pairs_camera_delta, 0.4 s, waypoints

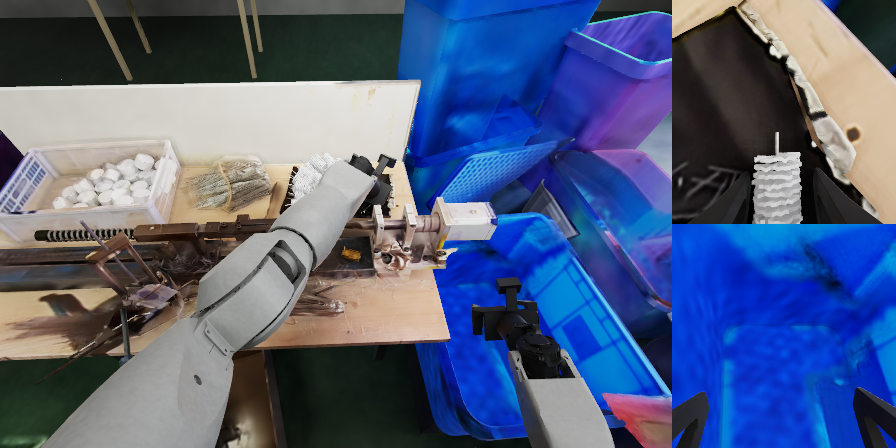R 377 198 791, 9 -20 98, 99 -11 -11, 89. L 120 -75 968, 34 20 92, 79 47 -39, 39. Base. Camera 723, 0 -64 -77

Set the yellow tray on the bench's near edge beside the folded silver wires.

L: position x=+13 y=-54 z=-47 rotation rx=+8.6 ry=+3.7 rz=-4.5 grip=+1 | base forward=+0 left=+0 turn_left=+0.0
